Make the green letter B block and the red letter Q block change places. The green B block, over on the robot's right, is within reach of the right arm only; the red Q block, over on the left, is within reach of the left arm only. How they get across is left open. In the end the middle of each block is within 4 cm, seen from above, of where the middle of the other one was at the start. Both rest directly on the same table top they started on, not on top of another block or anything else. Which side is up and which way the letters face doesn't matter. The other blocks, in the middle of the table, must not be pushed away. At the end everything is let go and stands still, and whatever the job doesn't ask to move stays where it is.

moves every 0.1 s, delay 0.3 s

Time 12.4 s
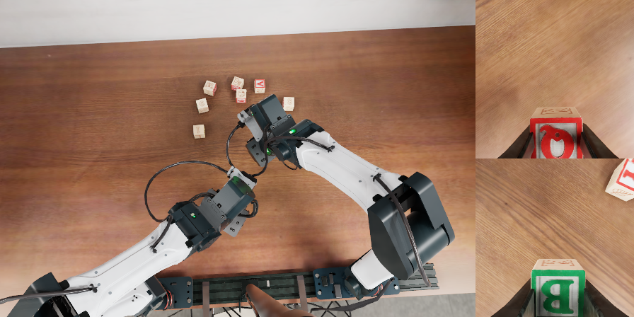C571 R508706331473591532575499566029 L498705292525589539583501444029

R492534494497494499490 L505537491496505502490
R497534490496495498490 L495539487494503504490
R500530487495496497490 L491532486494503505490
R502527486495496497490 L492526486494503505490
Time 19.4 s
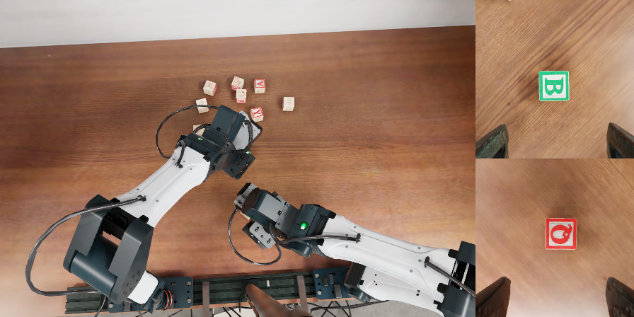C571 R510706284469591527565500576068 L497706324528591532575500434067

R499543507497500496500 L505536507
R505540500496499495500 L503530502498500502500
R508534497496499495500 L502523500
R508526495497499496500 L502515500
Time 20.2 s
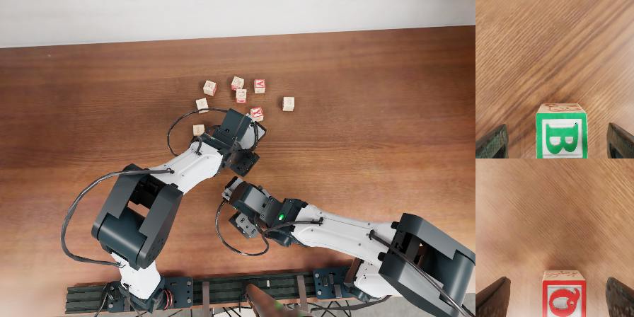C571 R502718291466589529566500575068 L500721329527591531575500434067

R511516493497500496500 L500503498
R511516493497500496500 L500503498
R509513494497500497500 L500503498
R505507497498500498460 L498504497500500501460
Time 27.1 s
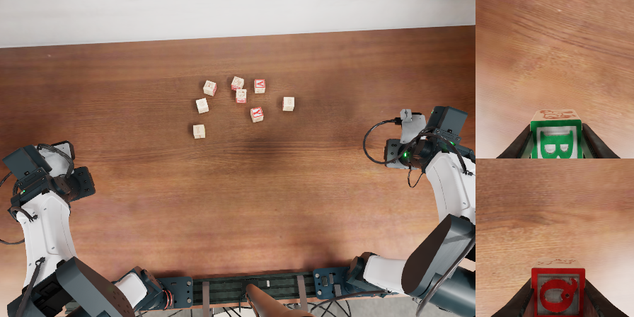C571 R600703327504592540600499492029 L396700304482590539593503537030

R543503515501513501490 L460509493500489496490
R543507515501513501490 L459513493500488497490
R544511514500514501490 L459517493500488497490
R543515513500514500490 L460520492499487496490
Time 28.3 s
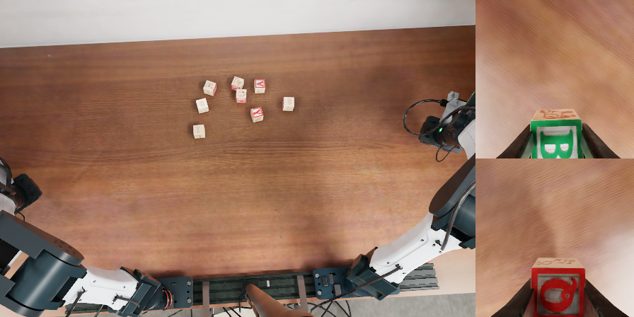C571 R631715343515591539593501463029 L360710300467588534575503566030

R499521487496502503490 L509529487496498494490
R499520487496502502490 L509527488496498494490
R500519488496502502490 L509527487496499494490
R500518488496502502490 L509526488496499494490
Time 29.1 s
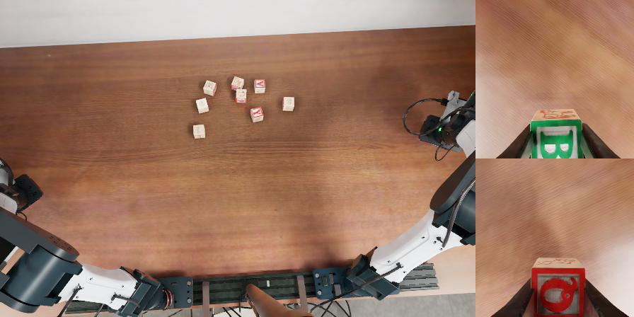C571 R632716344516590540593500462029 L360713300467588534575502566030

R500509494498501501524 L504511494498499497523
R500504497499501500520 L501503498500500499519
hold
hold
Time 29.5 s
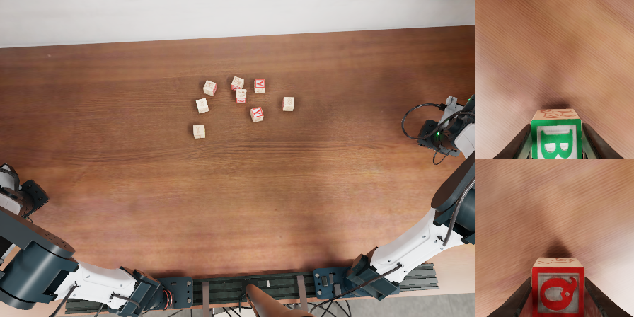C571 R632720341516591538592501461051 L362719297471591531574501567051

hold
R497484494500500500516 L506486495500500499516
R494469487500500500516 L511470490500500500516
R492457484501500500508 L511457488501501501508
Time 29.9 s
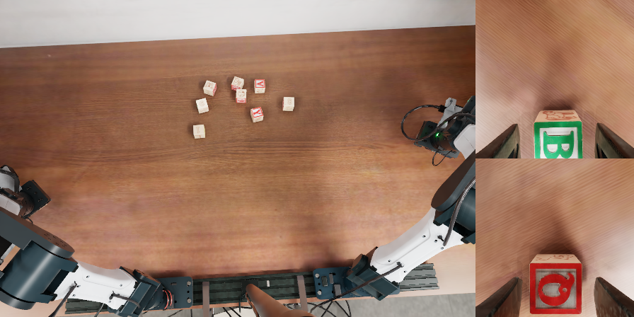C571 R632721341516591537592500460052 L362719296471591531574501567052

R495446489504499497500 L505446492504501505500
R496447491504499497500 L504449493504501505500
R494453490503498498500 L504451495504502505500
R498465495503498498500 L500460500504502505500
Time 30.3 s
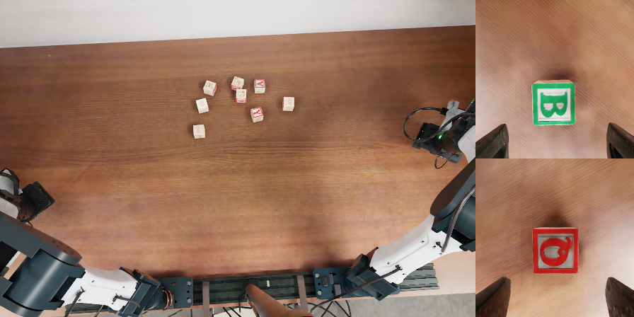C571 R630713336515593535591501459068 L367712291475593528573499568067

R501472502504498497500 L494468505505502506500
R502479505504498497500 L492475508504502505500
R502481506504498497500 L494479507504502504500
R502481506504498497500 L493479507504502505500
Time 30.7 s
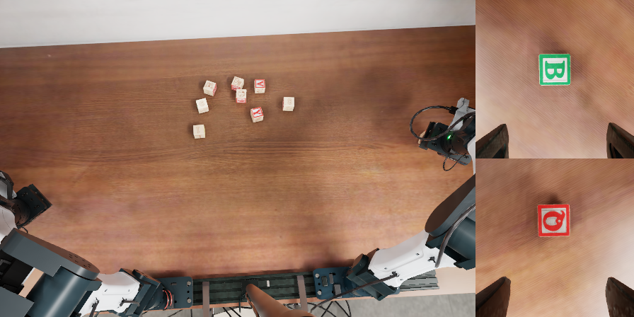C571 R628706331514593534591501458068 L370706288475593527573499569067

R502481506504498497500 L494480507504502505500
R502482506504498497500 L495482506503502504500
R502486506503498498500 L497487504502501503500
R500493504 L499495502
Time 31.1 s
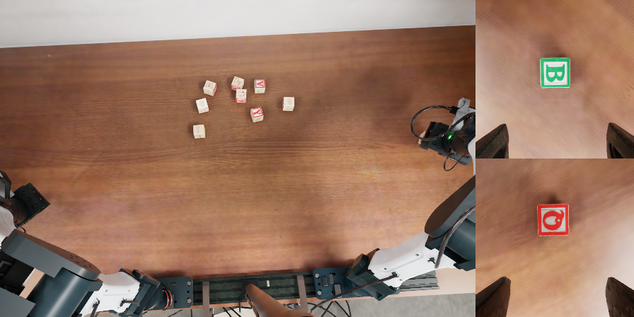C571 R628705331515593534591501458068 L369703289474592528573500568067

R499498502
R498500501
R498500501
hold
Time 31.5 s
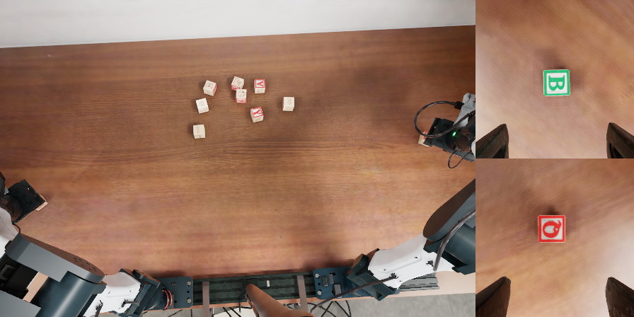C571 R629701333517591537591500460068 L368700290472591530574500567067

hold
hold
hold
hold
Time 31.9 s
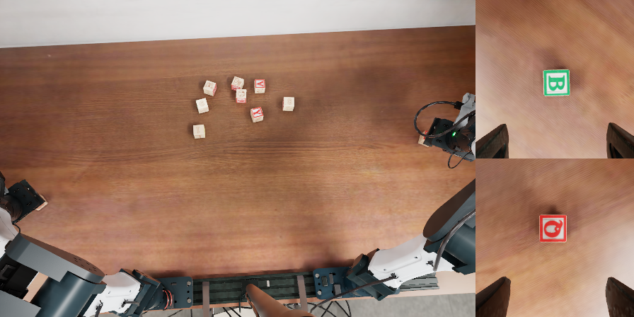C571 R629701333516591537592500460068 L368700290472591530574500567067

hold
hold
hold
hold
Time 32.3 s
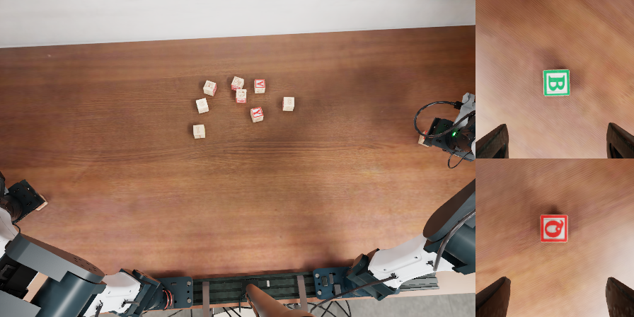C571 R629701333516591537592500460068 L368700290472591530574500567067

hold
hold
hold
hold
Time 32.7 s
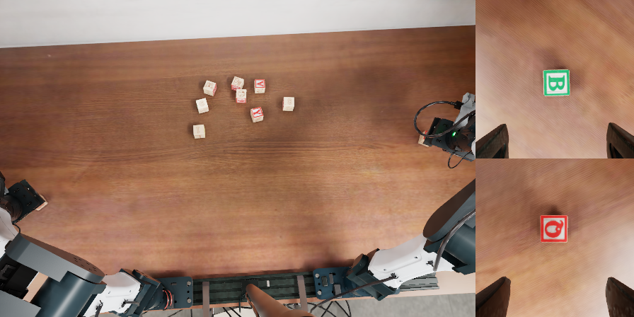C571 R629701333516591537592500460068 L368700290472591530574500567067

done
